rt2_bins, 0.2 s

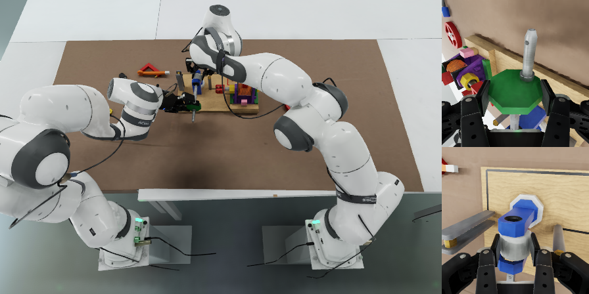R 599 123 100, -1 31 -95, 3 -95 -31, 40. L 448 138 98, 25 -69 -68, 2 71 -71, 61. Camera -179 1 1049, 42 2 -91, 0 -100 -2

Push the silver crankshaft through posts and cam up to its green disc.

0 124 128 129 129 128 121 254 128 128 128 128 128 128 196
